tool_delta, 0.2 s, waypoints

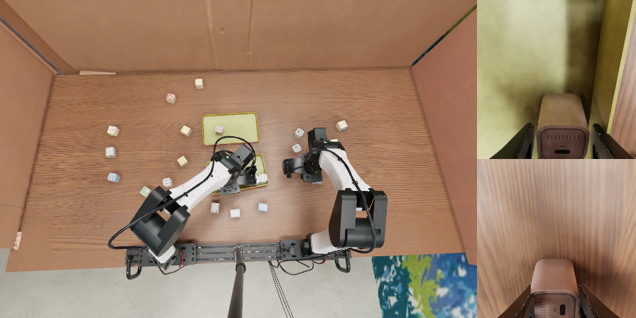R 258 898 219, 0 100 -2, -2 2 100, 30. L -34 896 174, -1 100 -2, 17 -1 -98, 36. Camera 932, 0 96 29, 100 0 0

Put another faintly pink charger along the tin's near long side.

R500500497499500500492 L499500498501500500499
